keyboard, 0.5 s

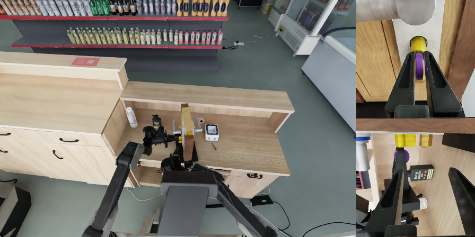R -5 849 469, 21 25 95, 9 96 -27, 47. L -11 838 563, 99 1 13, 13 3 -99, 9. Camera 1013, 0 76 65, 100 0 0

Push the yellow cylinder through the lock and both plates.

L> d11 w2 x1
